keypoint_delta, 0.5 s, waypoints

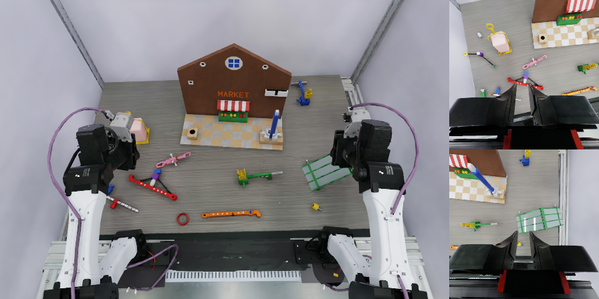R 322 731 409, 0 65 76, 100 -1 1, 26. L -294 737 413, 14 63 76, 98 -1 -18, 25. Camera 966, -2 87 50, 100 2 0

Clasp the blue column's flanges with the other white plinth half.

R500500500500500500500500500 L482494491478505505468505492
